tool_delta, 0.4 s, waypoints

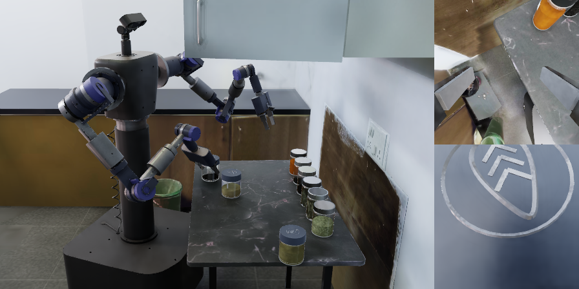R -36 825 1911, 39 80 45, 76 0 -65, 89. L 279 688 2189, 34 92 -17, -43 0 -90, 89. Camera 873, 0 34 94, 100 0 0

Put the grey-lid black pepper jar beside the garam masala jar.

R500500500500501500490 L503500501500500500501
